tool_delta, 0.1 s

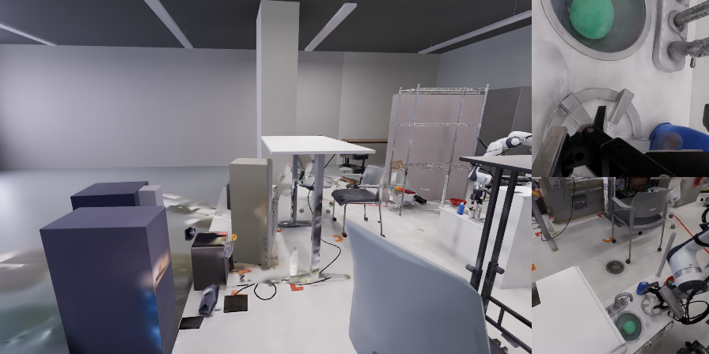R 2066 871 2288, -38 81 -45, -85 -50 -19, 88. Camera 971, 0 24 97, 100 0 0

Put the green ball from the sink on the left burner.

R518474509510508437499
